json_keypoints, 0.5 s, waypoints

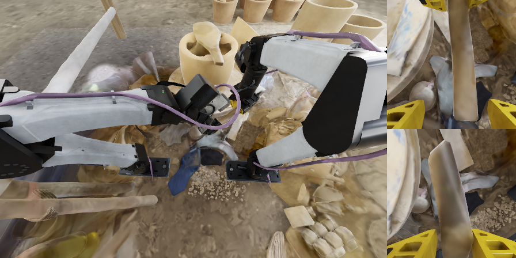R 235 -163 302, -4 3 -100, -76 -64 1, 29. L 161 -50 327, 36 -52 -77, -82 -57 0, 56. Camera -97 -8 737, 46 5 -89, 5 -100 -3
{"right": {"points": [239.8, -166.5, 421.7, 253.5, -146.8, 301.6, 215.8, -178.5, 302.2]}, "left": {"points": [117.9, 12.6, 419.9, 130.0, -71.4, 327.0, 192.4, -28.5, 327.2]}}

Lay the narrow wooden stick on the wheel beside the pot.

{"right": {"points": [239.9, -166.4, 421.9, 251.5, -148.6, 301.8, 218.2, -176.6, 302.3]}, "left": {"points": [128.7, -24.5, 380.7, 142.2, -108.5, 288.2, 203.2, -65.3, 288.0]}}
